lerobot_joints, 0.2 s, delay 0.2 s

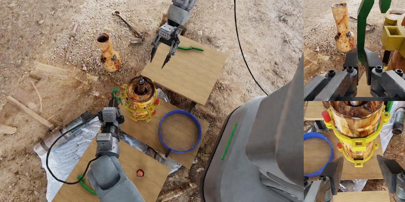R joints -16 29 -34 99 27 -14 -55, 423 -110 350, 5 68 -73, 100 0 8, 50. L joints 50 -49 8 -78 -29 -8 34, 520 77 270, 51 -80 -31, -85 -52 -5, 9. Camera 255 238 917, 18 -32 -93, -87 -49 0
{"right_j1.pos": -16.1, "right_j2.pos": 29.3, "right_j3.pos": -34.5, "right_j4.pos": 99.0, "right_j5.pos": 26.9, "right_j6.pos": -14.0, "right_j7.pos": -54.7, "right_grip.pos": 49, "left_j1.pos": 49.5, "left_j2.pos": -49.2, "left_j3.pos": 7.8, "left_j4.pos": -78.5, "left_j5.pos": -29.3, "left_j6.pos": -8.5, "left_j7.pos": 33.8, "left_grip.pos": 9}

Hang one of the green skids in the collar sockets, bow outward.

{"right_j1.pos": -16.1, "right_j2.pos": 29.3, "right_j3.pos": -34.5, "right_j4.pos": 99.0, "right_j5.pos": 26.9, "right_j6.pos": -14.0, "right_j7.pos": -54.7, "right_grip.pos": 50, "left_j1.pos": 50.1, "left_j2.pos": -49.1, "left_j3.pos": 7.9, "left_j4.pos": -79.1, "left_j5.pos": -29.1, "left_j6.pos": -8.5, "left_j7.pos": 33.4, "left_grip.pos": 0}
